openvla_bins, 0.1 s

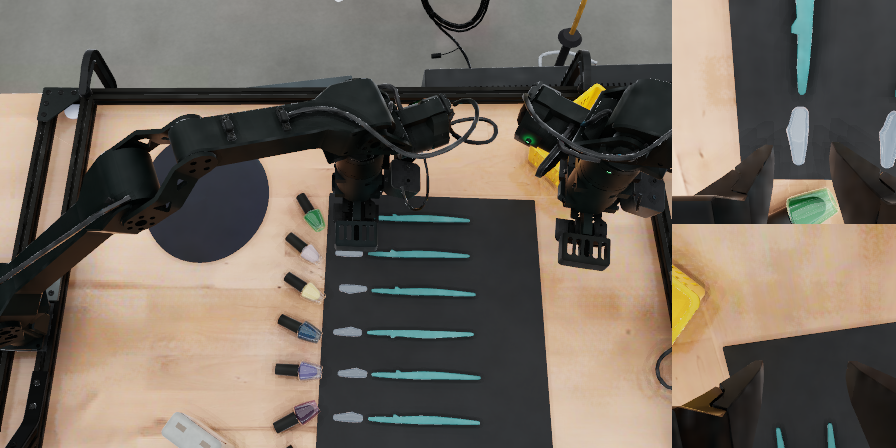R 299 -7 840, 4 38 92, -18 91 -36, 40. L 26 -24 922, -1 38 92, -4 92 -38, 26. Camera 887, -2 -37 -93

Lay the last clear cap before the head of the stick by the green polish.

128 128 128 128 128 128 129 128 128 128 128 128 128 127
